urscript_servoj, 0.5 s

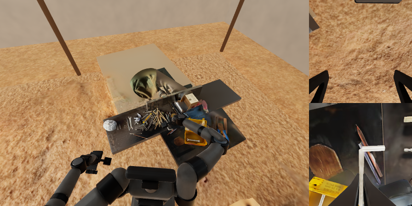R joints -66 43 -74 -97 -7 26 -69, 459 -148 81, -1 0 -100, 95 31 -1, 5. L joints -93 132 -110 -133 -20 -3 -64, 125 370 140, 1 0 -100, -100 0 -1, 89. Camera -117 -14 1102, 64 3 -77, 6 -100 1
servoj([-1.1586, 0.7554, -1.2974, -1.6900, -0.1276, 0.4483, -1.1963]) # right
rq_move(240) # right
servoj([-1.6291, 2.2954, -1.9250, -2.3299, -0.3507, -0.0544, -1.1224]) # left
rq_move(2) # left

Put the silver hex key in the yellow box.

servoj([-1.1566, 0.9465, -1.3099, -1.7431, -0.0493, 0.4807, -1.1318]) # right
rq_move(255) # right
